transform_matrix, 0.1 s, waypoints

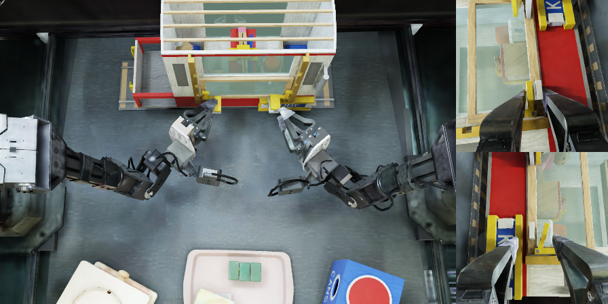R 163 -103 111, 76 65 -6, 6 3 100, 37. L 189 42 111, 74 -67 -6, -5 4 -100, 16. Camera -147 20 976, 26 -1 -96, -2 -100 0
right matrix: -0.646 0.060 0.761 0.163 0.763 0.026 0.646 -0.103 0.019 0.998 -0.063 0.111; gripper: 0.037
left matrix: -0.670 -0.048 0.740 0.189 -0.742 0.037 -0.669 0.042 0.005 -0.998 -0.061 0.111; gripper: 0.016

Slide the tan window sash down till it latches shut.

right matrix: -0.615 0.130 0.778 0.135 0.777 -0.070 0.626 -0.106 0.136 0.989 -0.058 0.120; gripper: 0.038
left matrix: -0.667 -0.062 0.742 0.189 -0.745 0.034 -0.666 0.042 0.016 -0.997 -0.069 0.111; gripper: 0.000
